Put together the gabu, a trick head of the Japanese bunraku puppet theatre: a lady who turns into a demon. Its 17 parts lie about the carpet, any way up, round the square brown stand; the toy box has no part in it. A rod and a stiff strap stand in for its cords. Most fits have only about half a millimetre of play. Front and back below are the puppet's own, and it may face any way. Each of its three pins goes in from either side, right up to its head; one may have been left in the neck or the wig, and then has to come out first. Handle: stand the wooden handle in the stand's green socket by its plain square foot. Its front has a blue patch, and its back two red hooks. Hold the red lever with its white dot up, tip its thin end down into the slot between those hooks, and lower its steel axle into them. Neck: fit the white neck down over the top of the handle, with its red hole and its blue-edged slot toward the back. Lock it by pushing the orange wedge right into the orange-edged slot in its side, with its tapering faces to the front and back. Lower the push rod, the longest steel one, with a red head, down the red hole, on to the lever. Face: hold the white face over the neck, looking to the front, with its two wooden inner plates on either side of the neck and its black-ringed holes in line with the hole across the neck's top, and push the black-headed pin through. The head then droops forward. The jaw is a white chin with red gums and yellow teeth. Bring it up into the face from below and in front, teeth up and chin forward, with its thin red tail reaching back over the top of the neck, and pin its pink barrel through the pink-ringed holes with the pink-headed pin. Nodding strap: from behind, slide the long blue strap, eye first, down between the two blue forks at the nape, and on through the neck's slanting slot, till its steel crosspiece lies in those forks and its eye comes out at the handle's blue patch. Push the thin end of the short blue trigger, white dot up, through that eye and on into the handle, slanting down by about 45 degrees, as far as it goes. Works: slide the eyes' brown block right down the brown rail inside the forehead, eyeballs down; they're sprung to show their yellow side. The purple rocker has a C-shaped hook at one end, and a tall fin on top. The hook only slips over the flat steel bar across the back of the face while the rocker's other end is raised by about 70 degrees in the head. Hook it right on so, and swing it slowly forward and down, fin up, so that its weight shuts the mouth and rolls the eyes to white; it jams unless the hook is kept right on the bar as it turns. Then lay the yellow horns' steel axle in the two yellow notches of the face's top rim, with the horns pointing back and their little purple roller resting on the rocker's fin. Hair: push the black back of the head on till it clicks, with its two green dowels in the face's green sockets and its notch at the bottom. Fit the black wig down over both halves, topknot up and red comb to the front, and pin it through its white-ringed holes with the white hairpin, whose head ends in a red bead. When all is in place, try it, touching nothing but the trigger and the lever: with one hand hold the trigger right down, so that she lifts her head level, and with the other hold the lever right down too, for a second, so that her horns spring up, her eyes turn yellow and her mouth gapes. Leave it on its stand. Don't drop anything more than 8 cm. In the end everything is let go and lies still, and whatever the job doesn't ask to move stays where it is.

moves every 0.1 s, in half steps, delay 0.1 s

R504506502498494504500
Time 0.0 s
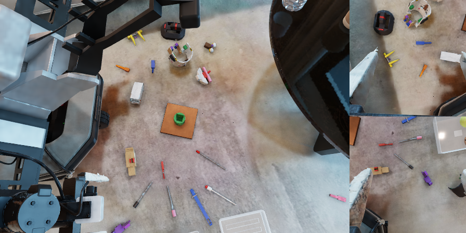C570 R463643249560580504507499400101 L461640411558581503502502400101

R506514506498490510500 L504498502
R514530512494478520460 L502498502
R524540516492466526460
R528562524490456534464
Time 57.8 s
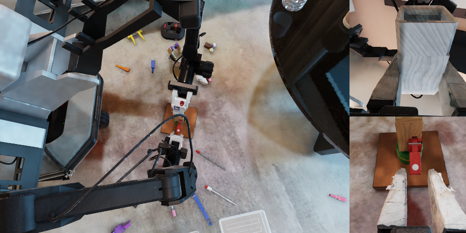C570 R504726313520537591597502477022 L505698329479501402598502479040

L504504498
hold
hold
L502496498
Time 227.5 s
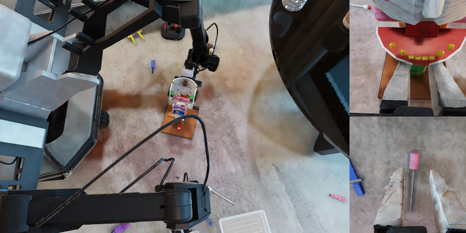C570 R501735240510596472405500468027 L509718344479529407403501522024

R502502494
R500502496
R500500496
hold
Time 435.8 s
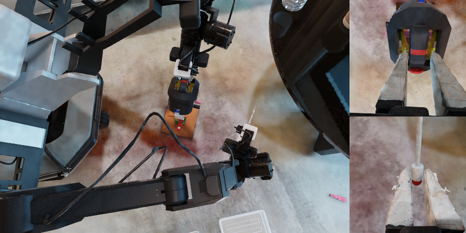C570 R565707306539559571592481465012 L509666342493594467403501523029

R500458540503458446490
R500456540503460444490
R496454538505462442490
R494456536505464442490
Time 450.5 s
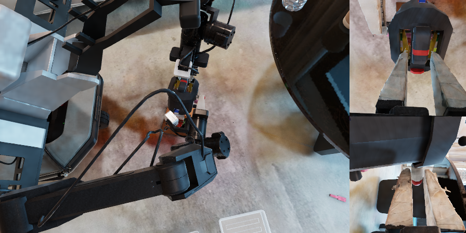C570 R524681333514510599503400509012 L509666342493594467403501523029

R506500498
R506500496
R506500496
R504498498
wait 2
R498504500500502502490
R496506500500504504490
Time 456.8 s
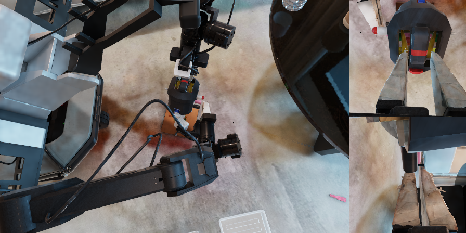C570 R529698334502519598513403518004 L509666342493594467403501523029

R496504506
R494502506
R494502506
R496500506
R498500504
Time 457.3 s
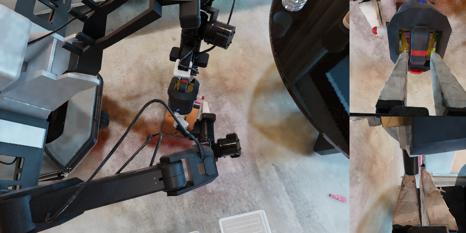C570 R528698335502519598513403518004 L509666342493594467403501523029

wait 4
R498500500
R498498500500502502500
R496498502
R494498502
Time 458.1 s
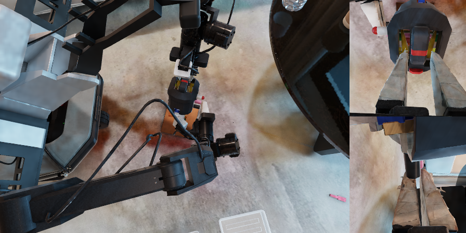C570 R527699335502519598515403519004 L509666342493594467403501523029

R494498502
R496498500
R494496500
R494498502
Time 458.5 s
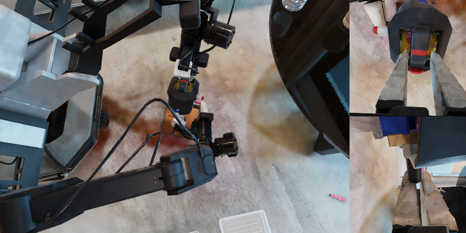C570 R527699335502519598514403519004 L509666342493594467403501523029

R494498502
R494498502
R494498502
R496498502
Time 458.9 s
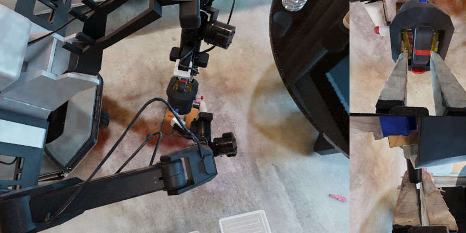C570 R526699336503519598514403519004 L509666342493594467403501523029

R500498500
R504498498502498500500
R508498498
R514500496
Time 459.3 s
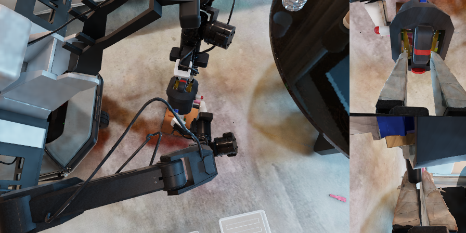C570 R527698336502519598514403519004 L509666342493594467403501523029

R514500494
R516502492
R516502490
R516502490
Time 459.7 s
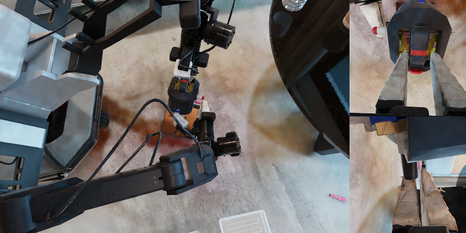C570 R529698336502519598514403518004 L509666342493594467403501523029

R510502492
R506502494
R502502494
R502502494
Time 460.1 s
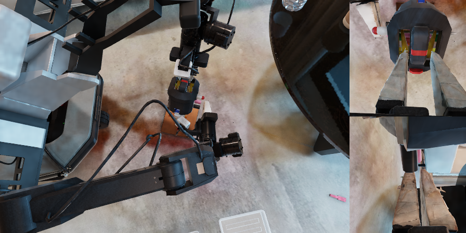C570 R530698335502519598514403518004 L509666342493594467403501523029

R502502494
R502502496
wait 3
R504502486496506504500 L492498510500492504500
R508506472494510508500 L486494518498484508500
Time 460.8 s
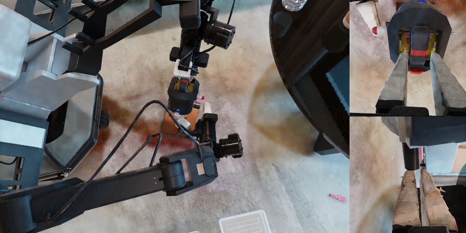C570 R530699334503519598515403518004 L509666343493594468402500521029

R489518450486514510500 L468494538498468516477
R477522434480518508500 L459494552498454520477
R439532425476514512500 L441498563498446528490
R411544419472512514500 L433502561498440534500
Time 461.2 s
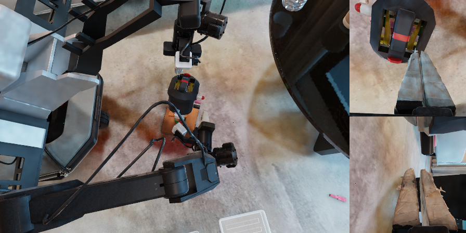C570 R526703323511530595523406527004 L501665350489592462402484490002

R397550427472508518500 L431504557500440536500
R393548439474506522500 L433506549500440536500
R424546479484504516500 L436506541500442536500
R452544513490502512500 L442508537502442538500
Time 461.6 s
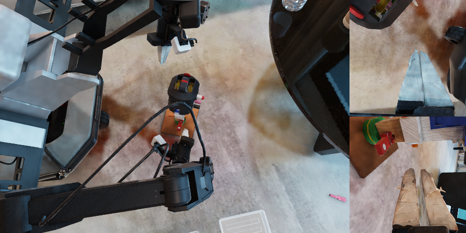C570 R508713311511547588535416541004 L487666359483587455424459450002

R480538534496502506500 L450508529502442540500
R495528548 L456508522500442540500
R502518540 L464510518500444540500
R502512528 L470512516502444540500
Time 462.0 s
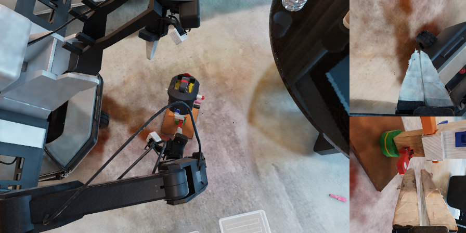C570 R506719317511549587537417542004 L478667362478581446467442425002

R500506516 L482514510502444540500
R498504512 L488516506502444542500
R498502510 L498520504502444544500
R498500508 L504522502502446544500
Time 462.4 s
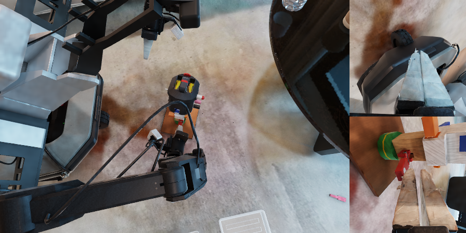C570 R506721319511548587537417542004 L477669363479575437520440422002

R498500506 L520528500500446542500
R498500506 L528532498500446542500
R498498506 L536542498500446544500
R498498504 L546544495498446544500
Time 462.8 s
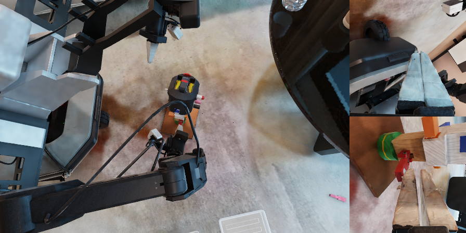C570 R506721319511548587537417542004 L481674361482568429567455440002

R498498504 L552556495498446544500
L558562495498448544500
L566574495499450546500
L572582493497450546500
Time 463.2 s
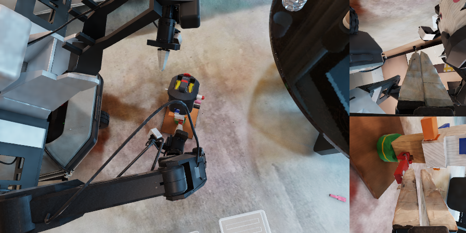C570 R506721320511548587537417542004 L493685359488561422595485473002

L576596489494450544500
L576604485494452544500
L556594473498468530500
L540578464498482516500
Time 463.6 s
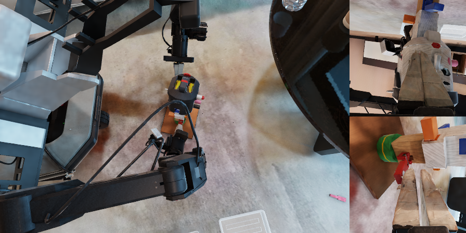C570 R506721320511549587537417542004 L506704356496557418599515506002

L518556456498492506500
L505542452
L500526462
L502516474
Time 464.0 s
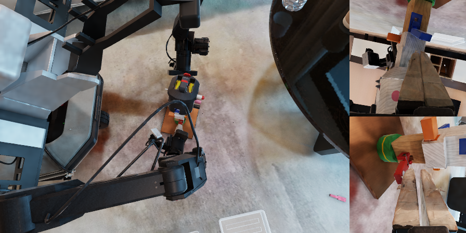C570 R506721320511549587537417542004 L508713348497556417598518509002

L502512488
L502506492
L502504496
hold
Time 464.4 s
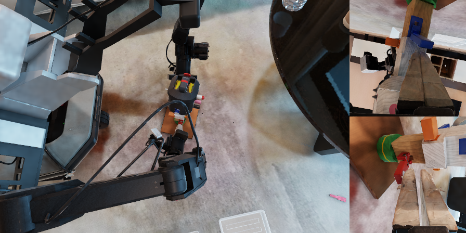C570 R506721320511549587537417542004 L509714346497556417598518509002

hold
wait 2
L502508498
L502516498
L500522504
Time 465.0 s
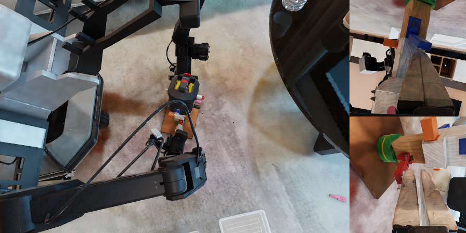C570 R506721320511549587537417542004 L509716346498556417598517509002

L500526510
L502526512
L502530516
L500532514
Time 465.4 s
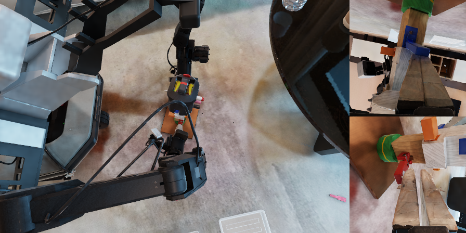C570 R506721320511549587537417542004 L510720346498555417598517509002

L498532512
R500510498 L498528510
R500520496 L498524508
R498526494 L498514506
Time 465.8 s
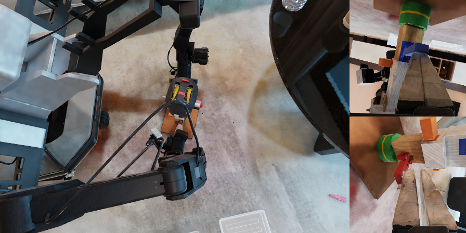C570 R506722320511548587537417542004 L510724347498555416598518509002

R498530490 L498510506
R500532488 L494508508
R502534488 L494508508
R500530490 L494508508
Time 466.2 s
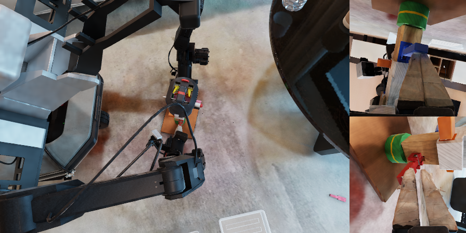C570 R506727320511548587538417541004 L510724347498555416598517509002

R500526492 L496508508
R500516494 L496508508
R500512492 L496508506
R500512492 L498506506
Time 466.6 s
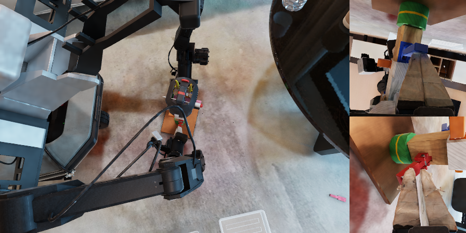C570 R506728320510547588538417540003 L510724347498554416598517509002

R500512492 L498506506
R500512494 L498506504
R500512492 L498506504
R500510492 L498504504
R500510494 L498504504
R500512494 L498504502
R500512494 L498504502
R500510494
R500510494
R500510494
R500510494
R500510494
R500512492
R500510494
R500510494
R500512494
R500510492
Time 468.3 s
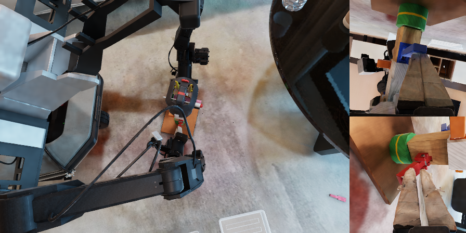C570 R506728320510547588538416540003 L511725347498555416598517509002

R500510494
R500510494
R500512492
R500510494
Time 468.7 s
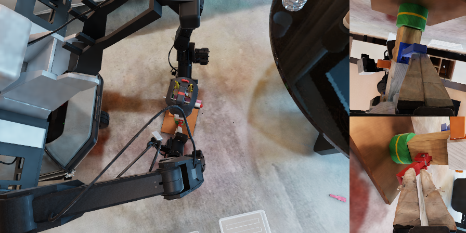C570 R506728320510547588538416540003 L511725347498555416598517509002

R500510494
R500512494
R500510494
R500510492
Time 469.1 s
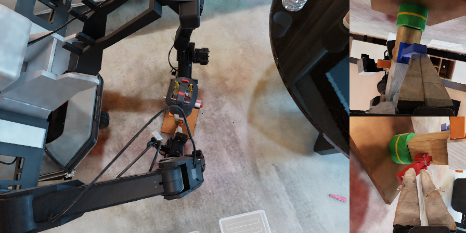C570 R506728320510547588538416540003 L511725347498555416598517509002

R500510494
R500504492
R500498490
R500490492
R502480496
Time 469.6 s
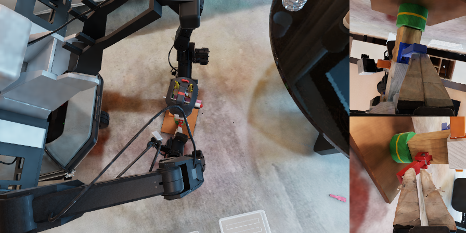C570 R506728319511548587538417542003 L511725347498555416598517509002

R500474502
R506470504
R504468506 L498494500
R502468504 L498484498
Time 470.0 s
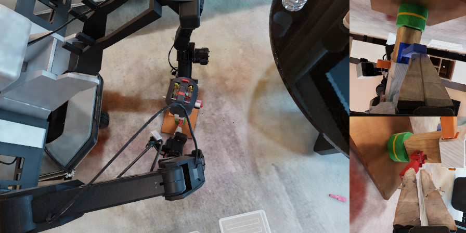C570 R506724319511549586538418542003 L511725348498555417598517509002

R502464488 L496476496
R500462474 L498468490
R500456456 L502460484
R499454440 L508452476492502496500
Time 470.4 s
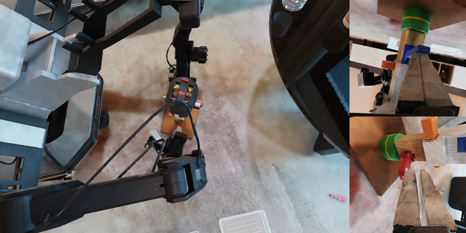C570 R505718315510549587538418542003 L507724350497559419598520510002

R499464448 L512448472492502496500
R500474464 L514446466490502494500
R500484484 L512442480490502494500
R500492492 L510438496490502494500
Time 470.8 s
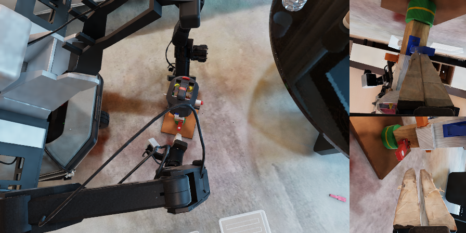C570 R504713308511550586538418542003 L507719348496559419598519510002

R502496496 L512428520490502494500
R502496496 L516424542490500496500
R502496498 L516434538492500496500
R502496498 L516446522494500494500
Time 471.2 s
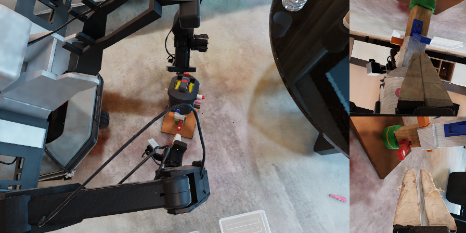C570 R504713308511549586538418542003 L508710357497559419598519510002

R500496498 L512460500492500496500
L508470488490502496500
L510474484490502496500
L510476484490502496500
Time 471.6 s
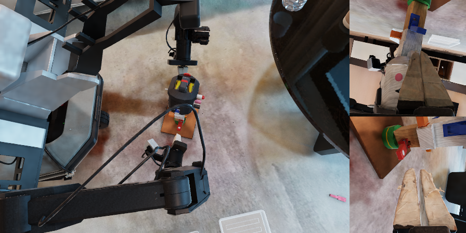C570 R504713308511549586538418542003 L508708359497559419598519510002

L510476484490502496500
L510476484492500494500
L508484488494500496500
L506488490
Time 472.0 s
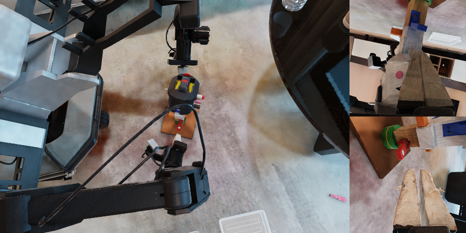C570 R504713308511549587538418542003 L509706358498557418598518510002

L502494494
L502496496
hold
hold
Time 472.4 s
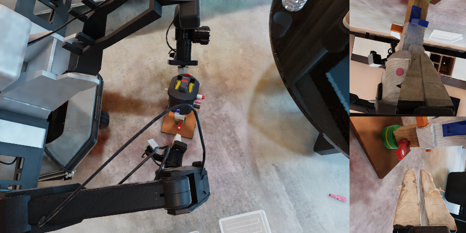C570 R504713308511549587538418542003 L509706357497556417598518509002

hold
hold
hold
hold
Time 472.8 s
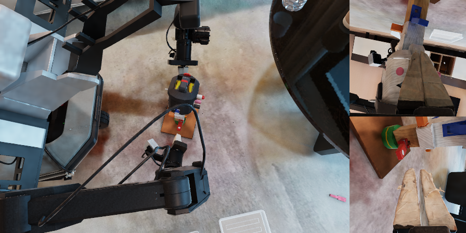C570 R504713308511549587538418542003 L509706357497556417598518509002

hold
hold
hold
hold
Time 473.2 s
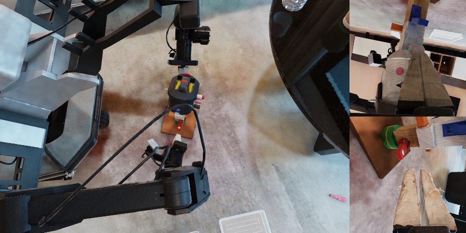C570 R504713308511549587538418542003 L509706357497556417598518509002

hold
hold
hold
hold
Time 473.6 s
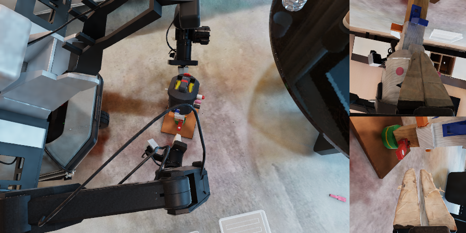C570 R504713308511549587538418542003 L509706357497556417598518509002

done
